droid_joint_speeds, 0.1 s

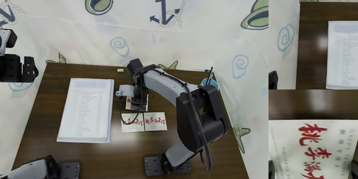R joints 22 101 64 -51 0 -60, 288 -119 41, 3 0 -100, 99 -14 3, 89. L joints 13 76 97 -84 5 12, 269 276 309, 46 1 -89, 0 -100 -2, 98. Camera -3 -5 706, 47 -14 -87, -7 -99 12

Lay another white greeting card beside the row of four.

[0.05, 0.12, 0.05, 0.07, -0.01, -0.09, 0.16, 0.00, 0.00, 0.00, 0.00, 0.00, 0.00, 0.00]
